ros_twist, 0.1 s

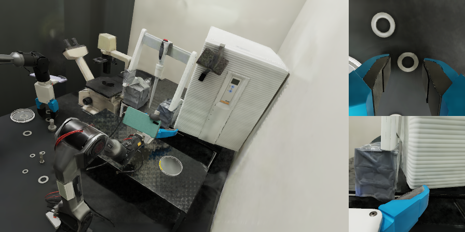R 517 -300 213, 100 -5 -6, -5 -100 1, 157. L 367 269 27, 10 3 -99, 32 -95 0, 44. Camera -242 -525 782, 82 19 -54, 38 -88 27

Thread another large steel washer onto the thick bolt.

right_twist: {linear: {x: 0.000, y: 0.000, z: 0.000}, angular: {x: 0.00, y: 0.00, z: 0.00}}
right_gripper: {position: 0.157}
left_twist: {linear: {x: -0.002, y: -0.003, z: -0.026}, angular: {x: 0.01, y: 0.04, z: 0.00}}
left_gripper: {position: 0.044}
